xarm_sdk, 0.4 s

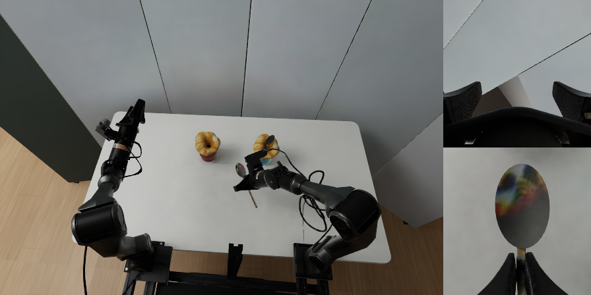R 259 -60 121, 30 36 -88, 50 -85 -18, 7. L 401 316 379, 94 -21 28, 35 54 -76, 99. Camera -153 8 1054, 51 3 -86, 3 -100 -1
right.set_servo_cartesian([258.7, -59.9, 121.2, -168.5, -25.7, 25.5])
right.set_gripper_position(60)
left.set_servo_cartesian([401.4, 316.0, 378.6, -69.6, 35.5, -90.4])
left.set_gripper_position(846)

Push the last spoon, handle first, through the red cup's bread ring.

right.set_servo_cartesian([326.4, 16.8, 199.0, -163.0, -48.5, 23.6])
right.set_gripper_position(19)
left.set_servo_cartesian([401.2, 316.2, 378.8, -69.6, 35.4, -90.3])
left.set_gripper_position(850)
